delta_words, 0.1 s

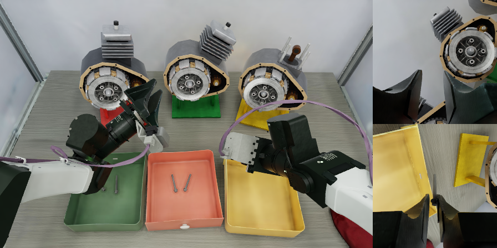R 199 580 342, -24 75 62, 22 -58 78, 9. L -71 462 447, 77 -23 60, 35 93 -10, 31. Camera 709, 0 80 60, 100 0 0

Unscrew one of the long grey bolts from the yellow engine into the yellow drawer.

R left 13 down 8 near 28 tipnear 9 ccw 4 tipleft 14 close 9 L right 0 tipaway 0 open 1
